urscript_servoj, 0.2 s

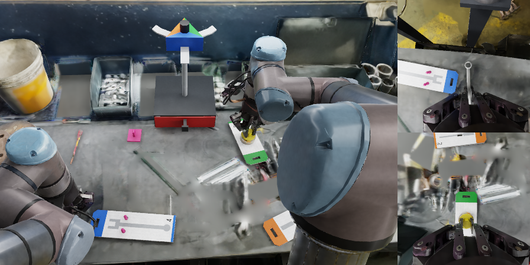R joints 89 -64 102 -126 -90 -17, 595 -190 47, -1 0 -100, -28 96 0, 21. L joints 63 -95 143 -137 -90 -34, 346 282 34, 0 0 -100, -13 99 0, 11. Camera 5 3 847, 59 -4 -81, -3 -100 3
servoj([1.5504, -1.1256, 1.7762, -2.2028, -1.5733, -0.2992]) # right
rq_move(195) # right
servoj([1.1018, -1.6664, 2.5002, -2.3927, -1.5724, -0.5873]) # left
rq_move(224) # left

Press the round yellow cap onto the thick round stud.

servoj([1.5503, -1.1280, 1.7742, -2.2019, -1.5732, -0.2987]) # right
rq_move(255) # right
rq_move(254) # left
